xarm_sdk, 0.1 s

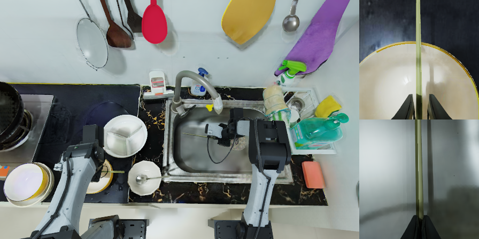R 411 -175 54, 16 40 -90, 98 -16 10, 6. L 201 336 262, -2 44 -90, 100 0 -2, 15. Camera 63 14 1003, 43 -1 -90, 1 -100 1
right.set_servo_cartesian([411.2, -175.0, 54.0, 173.9, -24.5, 83.0])
right.set_gripper_position(49)
left.set_servo_cartesian([200.8, 336.2, 262.0, -178.6, -26.0, 89.2])
left.set_gripper_position(131)

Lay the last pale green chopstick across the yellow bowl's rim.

right.set_servo_cartesian([409.2, -172.5, 58.8, 174.4, -25.7, 83.3])
right.set_gripper_position(0)
left.set_servo_cartesian([200.8, 336.2, 262.1, -178.7, -26.0, 89.2])
left.set_gripper_position(124)
